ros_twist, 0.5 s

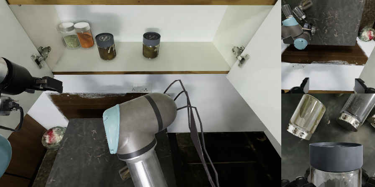R 471 122 143, -1 0 -100, -93 36 1, 85. L 375 299 785, 50 0 -87, -1 100 -1, 87. Camera 77 -2 1115, 65 -2 -76, -2 -100 1

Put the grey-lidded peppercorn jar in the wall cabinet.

right_twist: {linear: {x: -0.001, y: -0.002, z: 0.036}, angular: {x: 0.00, y: 0.00, z: 0.01}}
right_gripper: {position: 0.060}
left_twist: {linear: {x: 0.000, y: 0.000, z: 0.000}, angular: {x: 0.00, y: 0.00, z: 0.00}}
left_gripper: {position: 0.088}
